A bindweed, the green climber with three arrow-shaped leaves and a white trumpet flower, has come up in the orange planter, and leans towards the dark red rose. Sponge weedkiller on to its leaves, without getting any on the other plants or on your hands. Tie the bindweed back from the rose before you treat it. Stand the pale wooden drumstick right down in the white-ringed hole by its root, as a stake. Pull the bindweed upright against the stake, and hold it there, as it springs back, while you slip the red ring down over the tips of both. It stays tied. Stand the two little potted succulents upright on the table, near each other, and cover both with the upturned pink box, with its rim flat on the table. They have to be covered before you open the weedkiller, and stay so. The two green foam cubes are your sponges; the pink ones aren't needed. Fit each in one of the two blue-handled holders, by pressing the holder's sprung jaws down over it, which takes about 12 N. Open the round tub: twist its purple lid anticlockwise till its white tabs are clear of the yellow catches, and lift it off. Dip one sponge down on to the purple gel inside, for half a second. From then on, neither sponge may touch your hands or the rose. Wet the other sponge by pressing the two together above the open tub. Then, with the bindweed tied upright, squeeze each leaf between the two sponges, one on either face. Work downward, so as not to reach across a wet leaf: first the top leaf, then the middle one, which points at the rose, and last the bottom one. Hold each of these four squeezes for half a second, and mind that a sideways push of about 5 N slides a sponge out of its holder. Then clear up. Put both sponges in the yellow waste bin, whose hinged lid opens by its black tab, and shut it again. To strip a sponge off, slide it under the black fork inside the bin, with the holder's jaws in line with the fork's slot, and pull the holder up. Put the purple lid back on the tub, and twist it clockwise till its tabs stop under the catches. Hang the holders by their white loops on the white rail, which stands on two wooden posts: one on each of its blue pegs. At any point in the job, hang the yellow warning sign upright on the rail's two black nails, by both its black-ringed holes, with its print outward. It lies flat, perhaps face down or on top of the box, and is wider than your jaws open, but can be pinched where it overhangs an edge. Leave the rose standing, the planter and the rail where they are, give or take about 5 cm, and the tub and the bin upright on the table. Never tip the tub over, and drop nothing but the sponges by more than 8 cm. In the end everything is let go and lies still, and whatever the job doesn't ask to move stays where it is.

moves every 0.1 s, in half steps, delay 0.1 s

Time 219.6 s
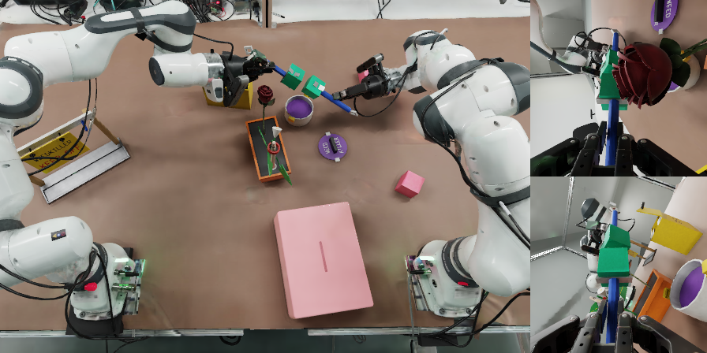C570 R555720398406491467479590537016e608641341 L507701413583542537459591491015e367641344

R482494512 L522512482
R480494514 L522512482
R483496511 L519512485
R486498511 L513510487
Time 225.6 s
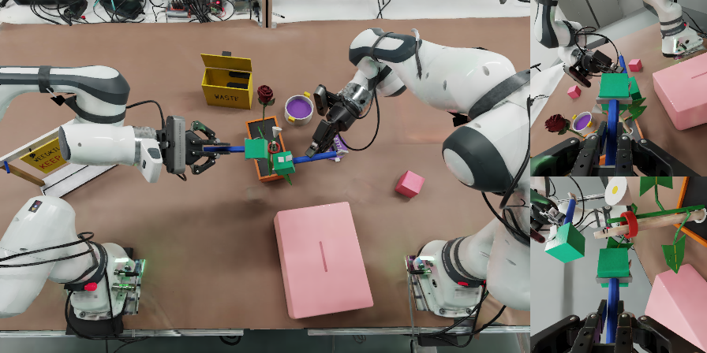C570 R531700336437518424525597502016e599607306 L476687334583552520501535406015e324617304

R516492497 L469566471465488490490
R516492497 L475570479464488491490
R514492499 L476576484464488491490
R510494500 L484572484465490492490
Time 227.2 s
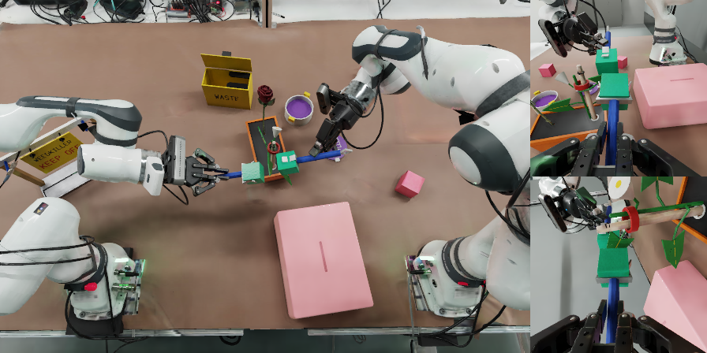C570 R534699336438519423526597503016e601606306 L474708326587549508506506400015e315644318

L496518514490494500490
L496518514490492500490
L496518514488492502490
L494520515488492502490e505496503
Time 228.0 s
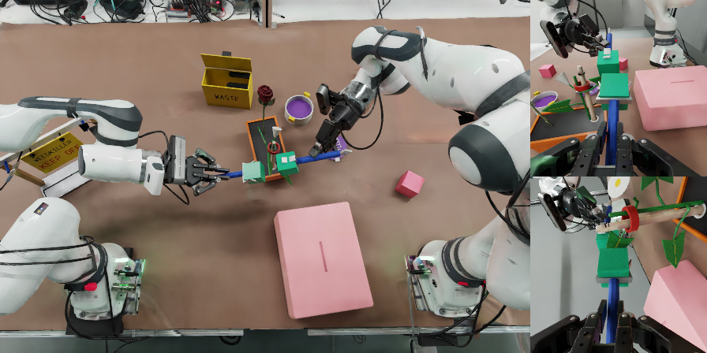C570 R534699335439519423526597503016e601606306 L475708326587548508507505400015e315646318

L493520514490494503490
L493520514491494502490
L493520514491494502490
L495518512493496504490
L496516508493496504490
L495514507493498504490
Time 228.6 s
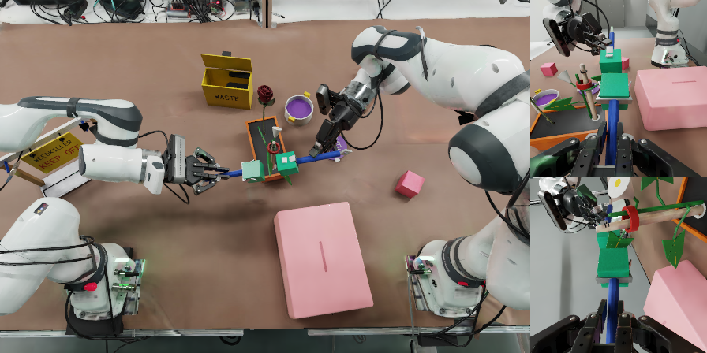C570 R534699335439519423526597503016e601606306 L474708327587548509508504400015e315646318

L495514507493498504490
L495514507493498504490
L495514507493498504490
L494514505493498504490
L494514505493496504490e504492502
L492514506493496504490
L492514506493496504490
L492514506493496504490
L492514506493496504490
L492514506493496504490
L492514506494498502490
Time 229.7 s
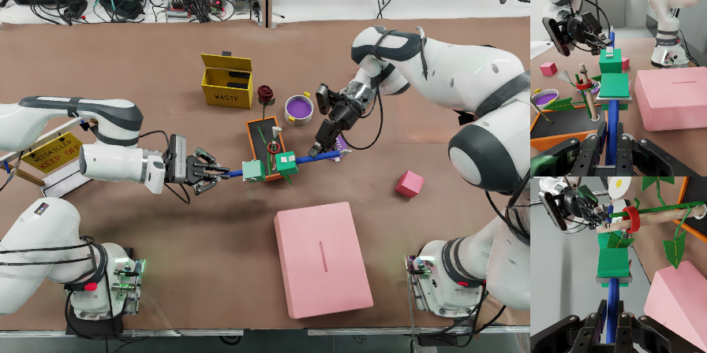C570 R533699335438519423525597503016e601606305 L475709327587548509508503400015e316646319

L494512505
L497508503
L497504500
hold
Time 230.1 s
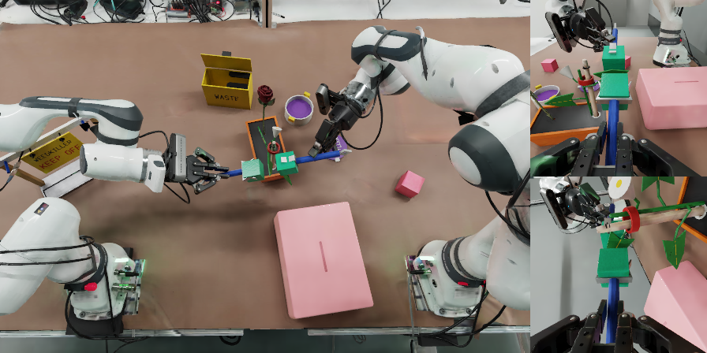C570 R533699335438519423525597503016e600606305 L474710328587549509510501400015e316646319

hold
R490504500 L510500500
R482506500 L520500502499502498490
R479506499 L521500501
R477508498 L525498502
R479510499 L525496502
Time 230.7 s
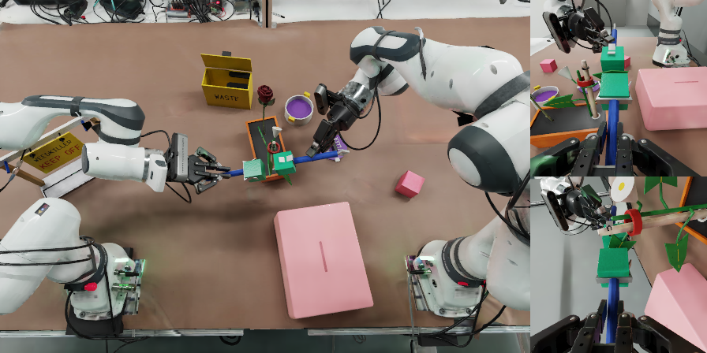C570 R531699335438518424525597503016e600606305 L475710328587549508509501400015e317646320

R478510502 L525492502499500496490
R483508504 L519492505
R483508504 L519490505
R481508502 L521488506
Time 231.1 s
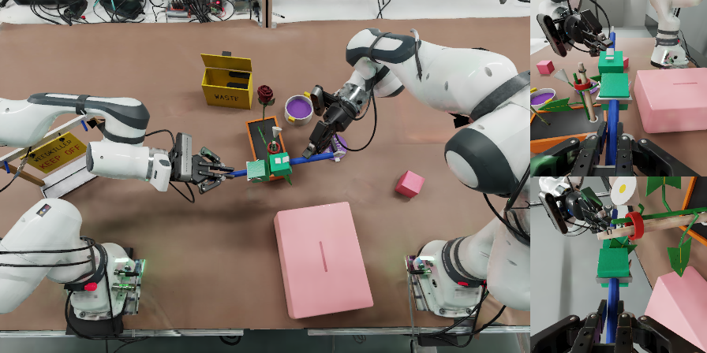C570 R529700335438518424524597504016e599607305 L478710327587548507507501400015e319647322

R481508502 L522488505
R484508503 L518490503
R490506503 L515490503
R493506504 L511490504
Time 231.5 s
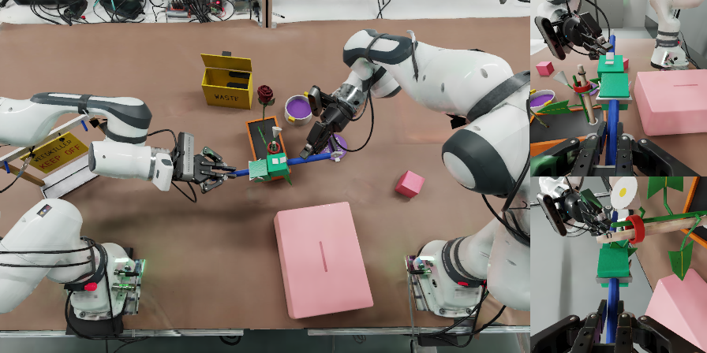C570 R527700335438518424524597504016e598608305 L479710328588548507507501400015e320648324

R493504504 L509490505
R493504504 L509490505
R493504504 L509490505
R493504504 L509490505
R493504504 L509490505
R493504504 L508490504
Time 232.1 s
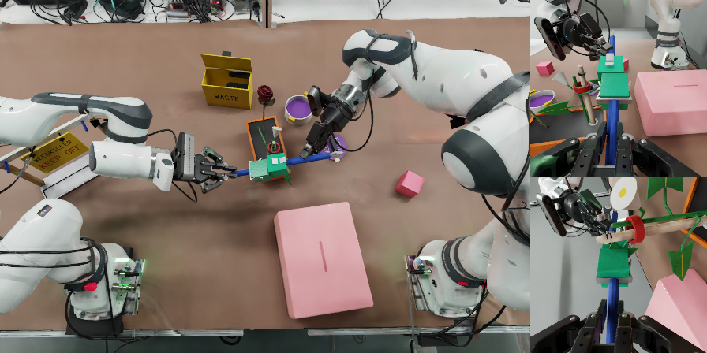C570 R527700335438519424524597504016e598608305 L479710328588548507508501400015e320648324

R495504504 L507492502
R497504503 L506492501
R497504503 L504494502
R497504503 L504494502
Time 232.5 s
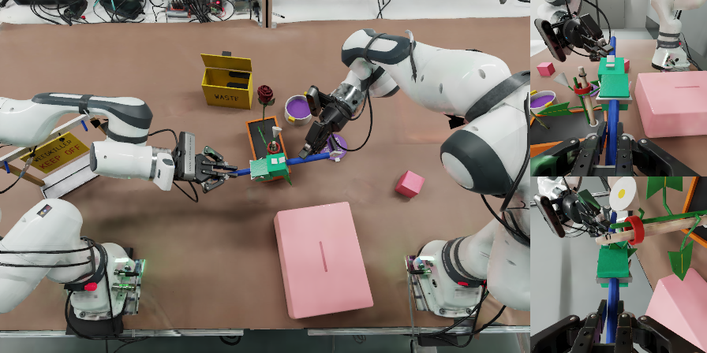C570 R527700335438519424525597503016e598608305 L480709328588547508508501400015e319649323

R497504503 L504494502
R514500504 L489500499
R531496506 L473508499
R555490509503498500490 L444518502500496503490
R577484512507496499490 L418528501500492503490
R582482508507494499490 L412530497501492504490
R578478506515490503490 L412540513502490509490
R567474502524484507490 L422548531503486510490
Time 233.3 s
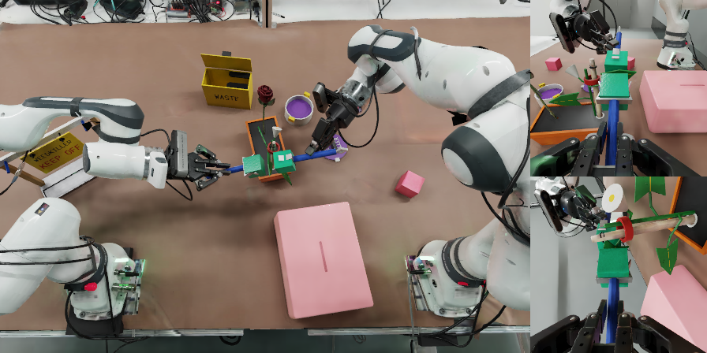C570 R532701338439522424528596505016e599608306 L473711331587548511514499401015e315649319

R561472502529480507490 L432556546503486513490
R555476509535480508490 L446560557503484516490e491482479
R550482516535480508490 L459560570504484517490
R548488520538480508490 L470558580504482517490
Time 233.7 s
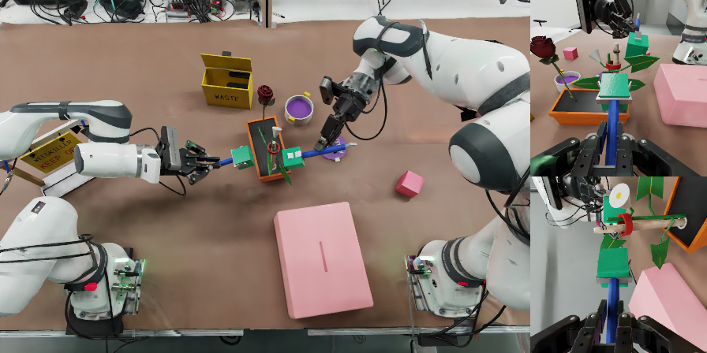C570 R538700341443530423526595518016e601606306 L466716339584551519524498403015e310650313

R540490511528484505490 L479544556503488513490
R539494519529484507490 L508534550499488511490
R540498527532482507490 L534526550498488510490
R540500529533480509490 L545520548498488510490
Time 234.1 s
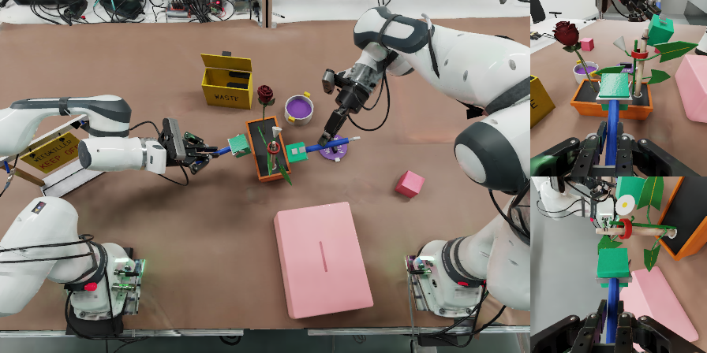C570 R541701346447539425522592533016e602605305 L464722350579556527532501405015e311651315

R540506545539478509490 L540510532497492505490
R538512559543476511490 L526504515
R534520573547474513490 L505504506
R531526581550472513490e506506516 L491506502
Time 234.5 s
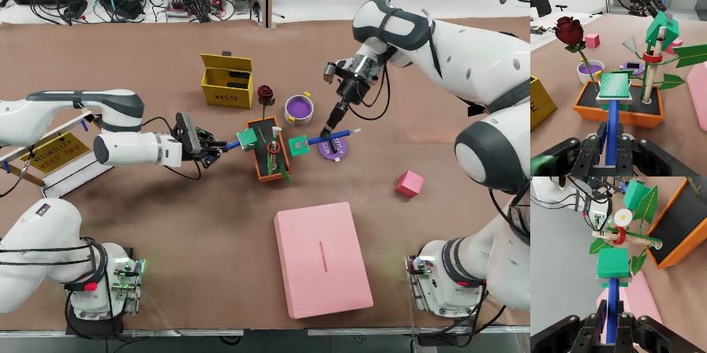C570 R543703353450550429515585550016e603605305 L471723355576558529536500407015e316652322

R524532586550470513490e499512521 L486506501
R520538587548470515490 L487506500
R513538585547468516490 L487506500
R509540580547468516490 L487506500
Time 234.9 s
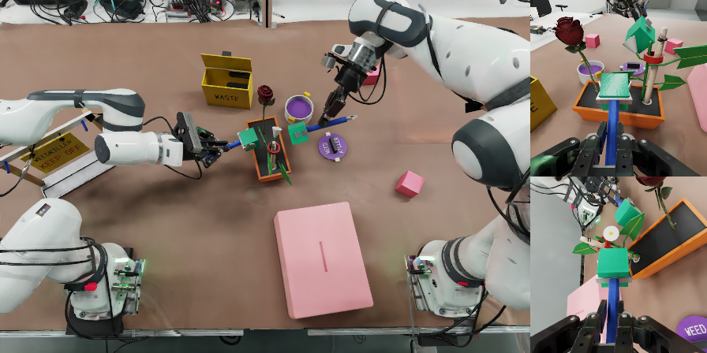C570 R542706366453563439502571571016e602606307 L471723355576558529536500407015e317652322

R503540573547468516490 L487506500
R498538567545468517490 L486506499
R491532552545470520490 L487506497
R486526543543470521490 L489504496
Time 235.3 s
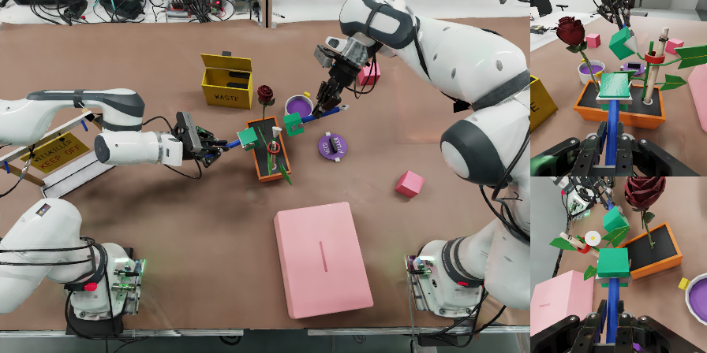C570 R539712377454572448487552584016e599609309 L471723355576558530537500407015e317652322

R476518525543472524490 L491504495
R469512510542472525490 L492504494
R468508493529480520490 L494504492
R472504479516488513490 L494504492
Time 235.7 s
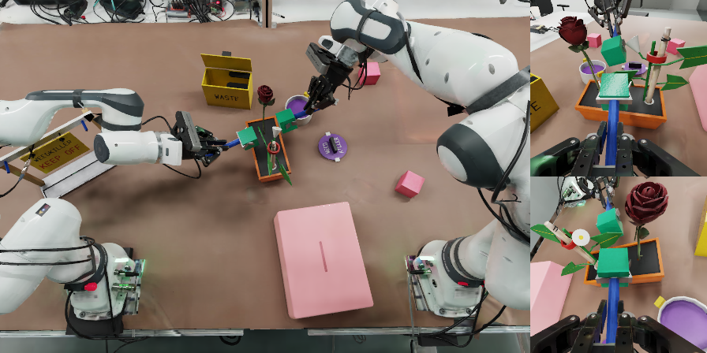C570 R533716383452577458472532591016e598610308 L470723356576558530537500407015e316652322

R480498475508492509490 L494504492
R487494477505494506490 L494504492
R493494482505496506490 L494504492
R499494486504496505490 L494504492
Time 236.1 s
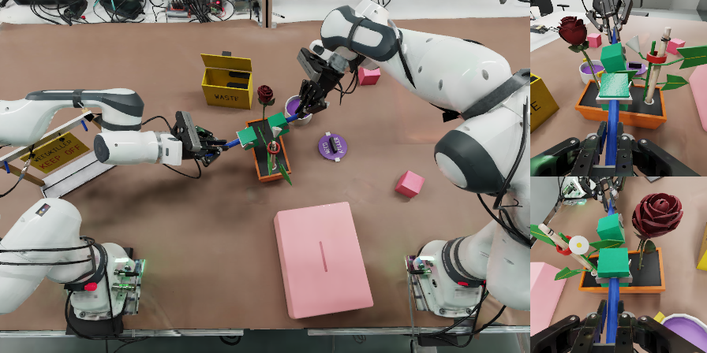C570 R527718380451578460469528591016e596610306 L470723356576558530537500407015e316652322

R499494486504498505490 L494504492
R499496486e517486496 L494504492
R499496486 L493504495
R504494486 L495504497
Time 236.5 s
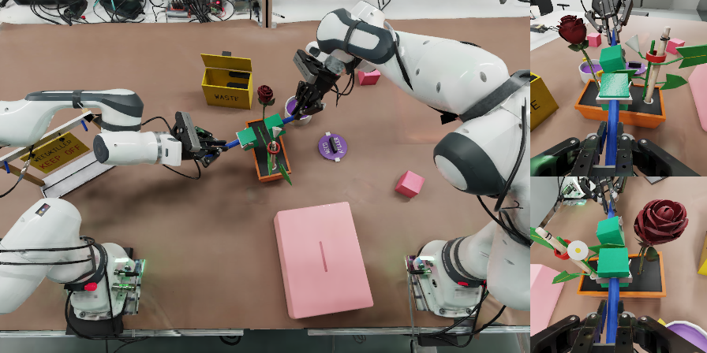C570 R524718379451578460468526591016e596610306 L470723355576558530537499407015e316652321

R512490490 L496502498
R518488493
R521486493
R521486493
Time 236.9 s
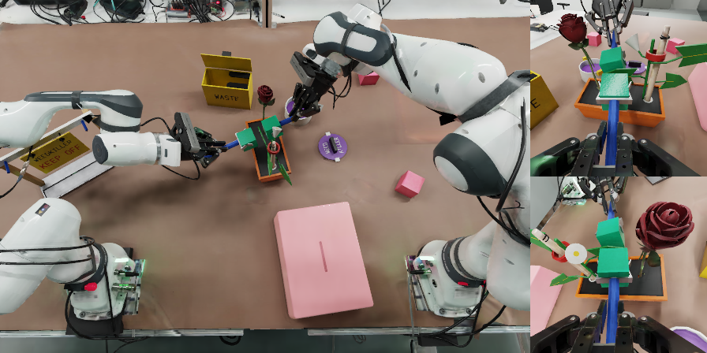C570 R523719379451578460467526591016e595610306 L469723355576558530537499407015e316652321

R521486493
R519486492
R519486492
R516486492
R515486490
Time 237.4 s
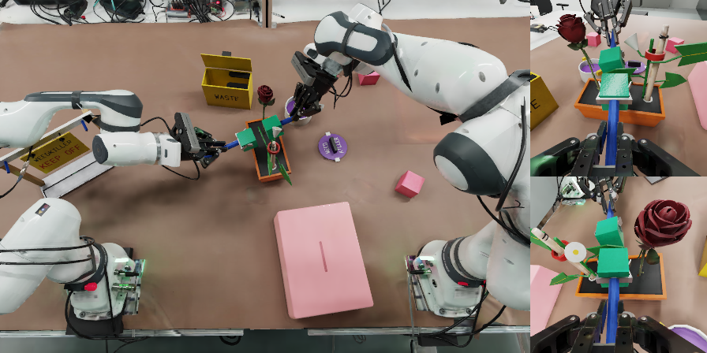C570 R523719379451578461468526591016e596610306 L469723355576558530537500407015e316652321

R515486490
R515486490
R504490486 L511500504
R496492483 L520498509
R496492483 L520498509
R492494484500500503490 L529496513
R491496486 L531494519
